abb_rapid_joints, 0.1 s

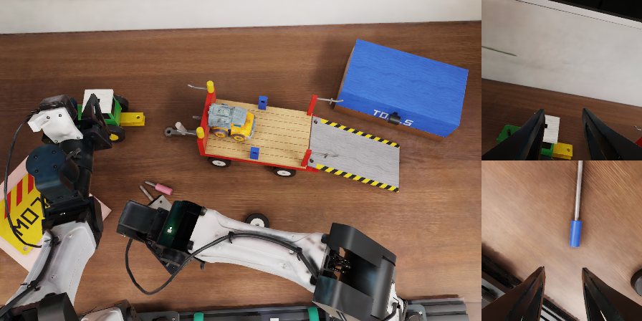R joints 69 115 90 -56 2 28, 155 137 90, 7 14 -99, 66 -75 -6, 39. L joints 12 76 29 42 11 -10, 404 305 241, 100 3 -8, 4 -98 20, 39. Camera 23 28 898, 36 -2 -93, -4 -100 0
T_ROB_R: MoveAbsJ [69.3,115.2,89.7,-55.8,2.1,27.7], vmax, fine, tool0;
T_ROB_R: g_MoveTo 38.6;
T_ROB_L: MoveAbsJ [12.1,76.0,29.1,42.3,11.1,-10.2], vmax, fine, tool0;
T_ROB_L: g_MoveTo 39.3;

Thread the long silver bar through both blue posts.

T_ROB_R: MoveAbsJ [68.2,114.6,89.6,-56.6,5.3,28.6], vmax, fine, tool0;
T_ROB_R: g_MoveTo 39.6;
T_ROB_L: g_MoveTo 39.9;
